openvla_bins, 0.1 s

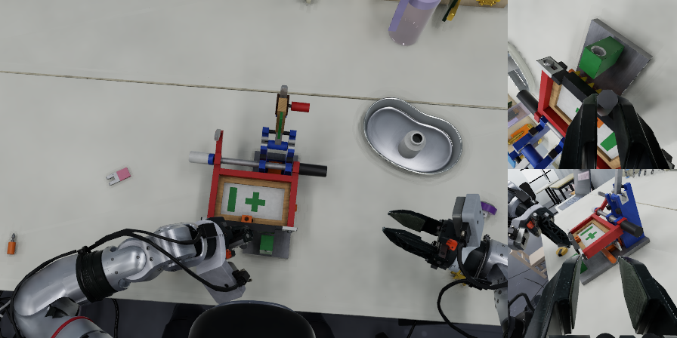R 200 79 794, -90 -37 22, 42 -61 67, 31. L -14 104 856, 55 1 83, -77 38 51, 12. Camera 925, 0 -29 -96

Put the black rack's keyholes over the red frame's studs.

128 128 128 128 128 128 99 128 128 128 128 128 128 0
